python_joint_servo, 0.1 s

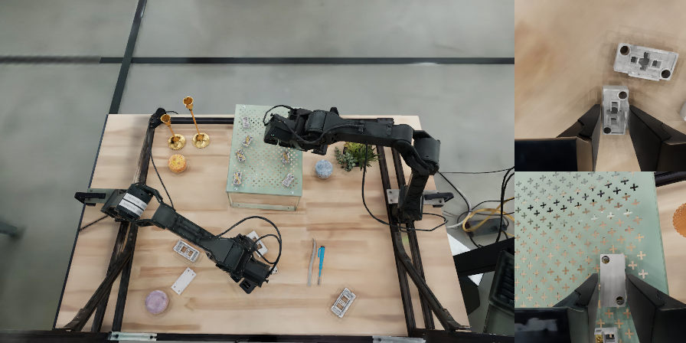R joints -16 108 95 -60 26 80, 188 -82 178, 50 14 -85, -12 -97 -23, 20. L joints -25 128 92 -57 0 -72, -175 93 13, 2 3 -100, -68 -73 -3, 20. Camera -310 10 1022, 42 1 -91, 1 -100 -1
right.servo_j([-0.274, 1.877, 1.652, -1.052, 0.462, 1.395])
right.gripper.move(0.020)
left.servo_j([-0.444, 2.228, 1.609, -0.998, 0.004, -1.258])
left.gripper.move(0.020)

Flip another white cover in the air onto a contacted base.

right.servo_j([-0.268, 1.946, 1.754, -1.154, 0.474, 1.402])
right.gripper.move(0.000)
left.servo_j([-0.444, 2.227, 1.608, -0.997, 0.004, -1.258])
left.gripper.move(0.000)
